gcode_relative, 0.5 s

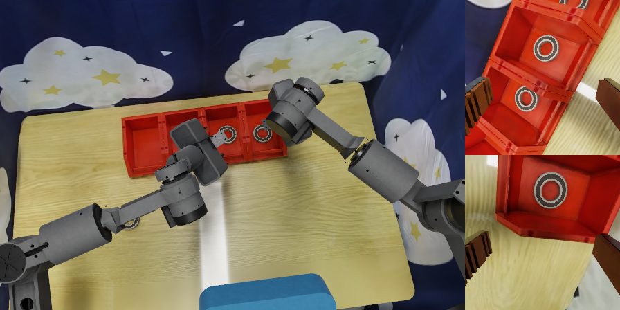R 534 -136 144, 22 2 -97, 95 21 22, 68. L 493 43 170, 48 -25 -84, -83 -44 -34, 68. Camera 145 35 1051, 33 -4 -94, -12 -99 0

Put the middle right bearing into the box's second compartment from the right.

M2
